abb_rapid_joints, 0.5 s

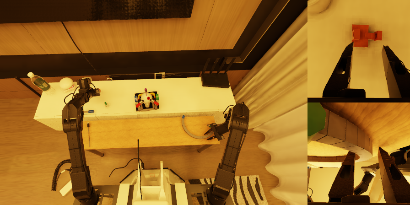R joints -26 118 -75 52 39 34, 273 -359 17, -19 59 -78, -94 -33 -2, 29. L joints 8 119 -105 8 -2 -2, 587 397 72, 63 8 -77, 13 -99 1, 36. Camera 34 -14 982, 45 0 -89, -1 -100 0
T_ROB_R: MoveAbsJ [-25.5,118.3,-74.9,52.2,39.4,34.4], vmax, fine, tool0;
T_ROB_R: g_MoveTo 28.6;
T_ROB_L: MoveAbsJ [7.6,118.9,-105.0,7.8,-2.3,-2.1], vmax, fine, tool0;
T_ROB_L: g_MoveTo 36.1;

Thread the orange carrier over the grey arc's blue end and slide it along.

T_ROB_R: MoveAbsJ [-24.4,118.4,-74.1,50.7,39.3,35.4], vmax, fine, tool0;
T_ROB_R: g_MoveTo 0.0;
T_ROB_L: g_MoveTo 35.1;
